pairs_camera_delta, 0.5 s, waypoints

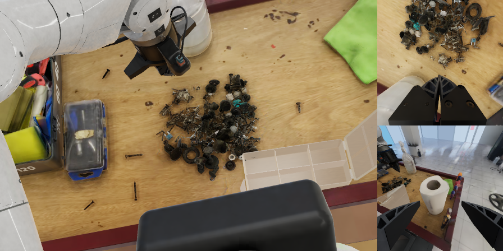R 453 -60 650, -31 -39 87, 84 -53 7, 89. L -34 -105 950, 19 33 92, -75 65 -8, 1. Camera 869, -16 -40 -90

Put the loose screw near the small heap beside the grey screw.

L: position x=+271 y=+24 z=-54 rotation rx=+6.6 ry=+18.2 rz=+21.3 grip=-1
